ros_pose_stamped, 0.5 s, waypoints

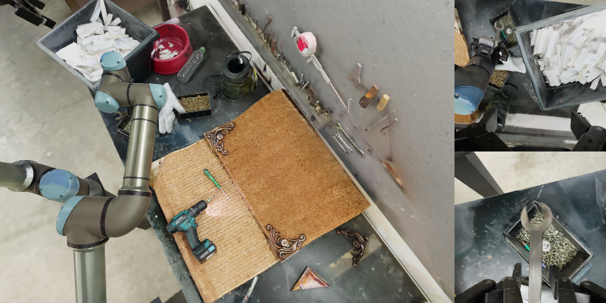R 375 465 168, -9 1 -100, 30 95 -2, 37. L 312 624 581, 48 -2 -88, -1 100 -3, 88. Camera 392 -245 1210, 19 30 -93, 84 -55 0
right_pose: {position: {x: 0.3746, y: 0.4654, z: 0.1679}, orientation: {x: -0.154, y: -0.987, z: 0.001, w: 0.046}}
right_gripper: {position: 0.0366}
left_pose: {position: {x: 0.3116, y: 0.6243, z: 0.5810}, orientation: {x: -0.006, y: 0.969, z: -0.012, w: 0.245}}
left_gripper: {position: 0.0876}

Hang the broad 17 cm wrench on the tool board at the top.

right_pose: {position: {x: 0.3316, y: 0.4498, z: 0.1850}, orientation: {x: -0.067, y: -0.972, z: -0.045, w: 0.220}}
right_gripper: {position: 0.0003}
left_pose: {position: {x: 0.3115, y: 0.6244, z: 0.5811}, orientation: {x: -0.006, y: 0.969, z: -0.011, w: 0.245}}
